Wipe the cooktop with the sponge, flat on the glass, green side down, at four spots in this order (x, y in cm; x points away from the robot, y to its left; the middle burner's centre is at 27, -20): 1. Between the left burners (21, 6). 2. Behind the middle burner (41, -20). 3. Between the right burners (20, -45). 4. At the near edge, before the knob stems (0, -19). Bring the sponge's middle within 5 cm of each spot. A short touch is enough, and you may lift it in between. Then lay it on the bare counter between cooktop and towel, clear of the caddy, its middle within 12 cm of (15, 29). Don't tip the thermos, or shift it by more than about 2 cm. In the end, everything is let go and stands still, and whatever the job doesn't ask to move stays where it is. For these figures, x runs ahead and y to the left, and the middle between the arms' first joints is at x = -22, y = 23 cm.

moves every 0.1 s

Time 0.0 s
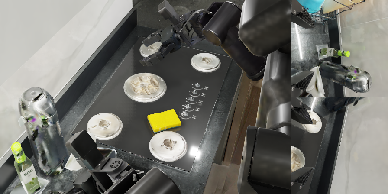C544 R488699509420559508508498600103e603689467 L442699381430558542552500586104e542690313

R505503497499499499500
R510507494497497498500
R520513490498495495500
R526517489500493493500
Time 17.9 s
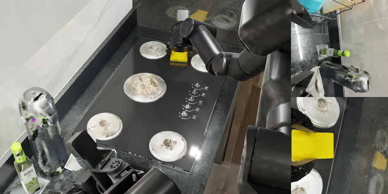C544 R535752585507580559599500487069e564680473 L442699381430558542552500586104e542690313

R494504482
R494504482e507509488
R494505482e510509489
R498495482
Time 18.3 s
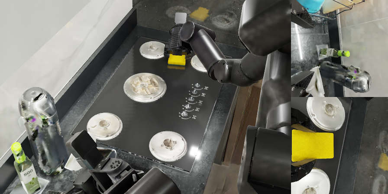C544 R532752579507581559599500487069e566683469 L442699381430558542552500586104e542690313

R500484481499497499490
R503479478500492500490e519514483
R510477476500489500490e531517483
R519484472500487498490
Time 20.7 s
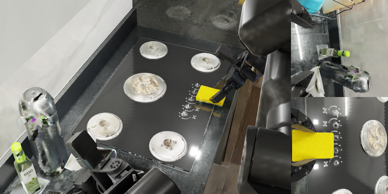C544 R563751511453586519537500593069e657655461 L442699381430558542552500586104e542690313

R500516489
R498508489
R496504485
R495502482
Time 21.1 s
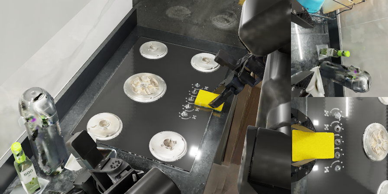C544 R562753508453586519537499593069e656656460 L442699381430558542552500586104e542690313

R495502481
R496503481e499506490
R496503482e499506490
R497502487
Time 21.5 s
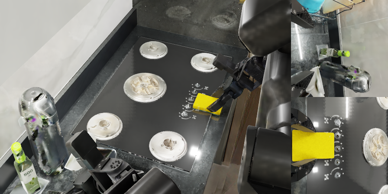C544 R559753503453586519537499593069e656658458 L442699381430558542552500586104e542690313

R498493488
R499484488
R499487493
R500495499
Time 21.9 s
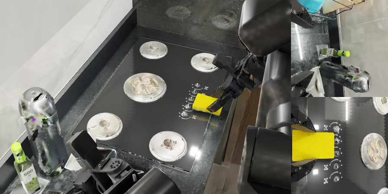C544 R558749499453586518536500593069e657657456 L442699381430558542552500586104e542690313

R502500500
hold
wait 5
R496497495
R493495490500499500490
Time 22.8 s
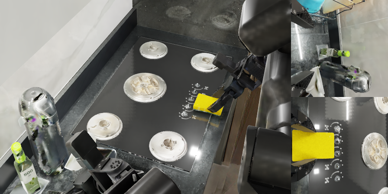C544 R559749499454587518537500593069e657657456 L442699381430558542552500586104e542690313

R484490481500497501490
R480488474501497502490
R475488470500497502490
R476490470500497502490
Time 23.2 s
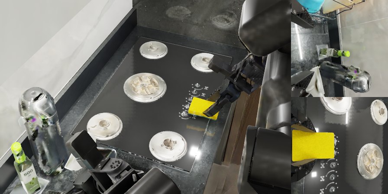C544 R552745488452586517533499594069e656660455 L442699381430558542552500586104e542690313

R473490471500497502490
R475492470500497502490
R473492470500496502490
R474493470500497502490
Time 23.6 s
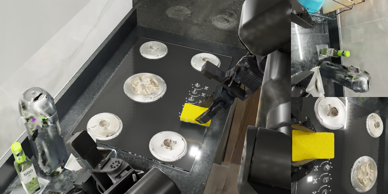C544 R543742477450585516529499596069e652665453 L442699381430558542552500586104e542690313

R472493470500497502490
R473494470499497502490
R472495470499496502490
R473496470500496501490
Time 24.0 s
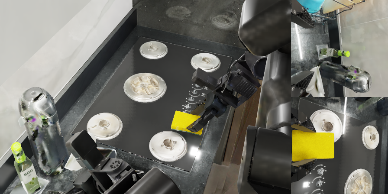C544 R535741467449585514526500597069e646672452 L442699381430558542552500586104e542690313

R472497470500497501490
R471497470499497502490e477519501
R472498469499497502490e477517504
R474500471500496501490
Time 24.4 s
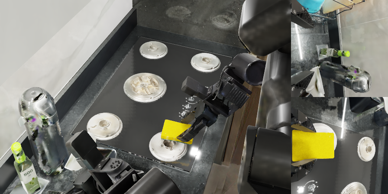C544 R525740454448584512522500598069e636680451 L442699381430558542552500586104e542690313

R475500469500496501490
R474500469500497501490
R474501468499497501490
R474502469499496501490e473513502
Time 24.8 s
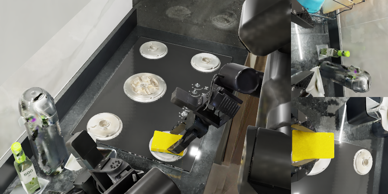C544 R517740443447584510519500598069e628686447 L442699381430558542552500586104e542690313

R475503470500496501490e473512505
R475504472501497500490
R475504469500497500490
R475504468499497501490e472509501
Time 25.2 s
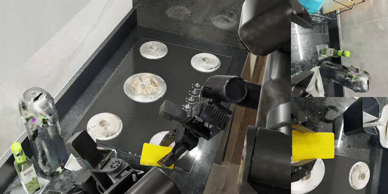C544 R508742431446584508515500599069e617690445 L442699381430558542552500586104e542690313

R477507470500497501490e473507507
R478510474501496500490
R486506483
R487506486
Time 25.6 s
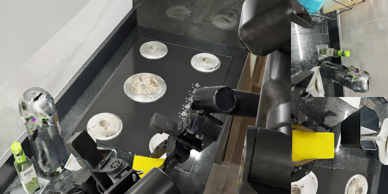C544 R500745421446584506511500599069e608692446 L442699381430558542552500586104e542690313

R488510486500499500490e485502510
R489511484e484502513
R492508493
R495508495
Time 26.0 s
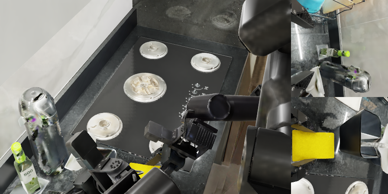C544 R497749416446584505510500599069e603693449 L442699381430558542552500586104e542690313

R497509496
R498509496500499500490e494499513
R498508497e493499516
R497508501
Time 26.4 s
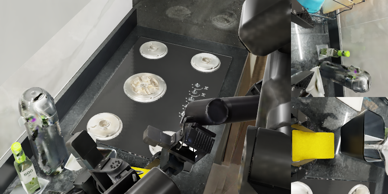C544 R496752415446584505510500600069e601693452 L442699381430558542552500586104e542690313

R498507499
R498507498
R499505498e496499507
R499502499e497499508
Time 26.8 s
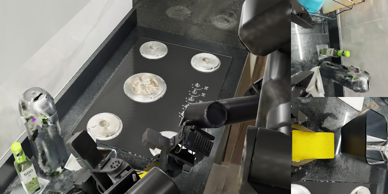C544 R495754414446584505510501600069e600693453 L442699381430558542552500586104e542690313

hold
hold
hold
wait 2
R501501501500499500518
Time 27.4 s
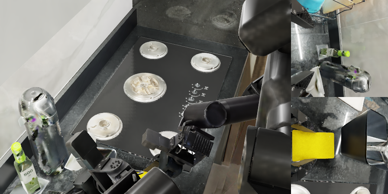C544 R495754414446584505509500600069e600693454 L442699381430558542552500586104e542690313

R501501501500499500518
R506484500500500500514
R511466498500500500506
R513457497e507499502
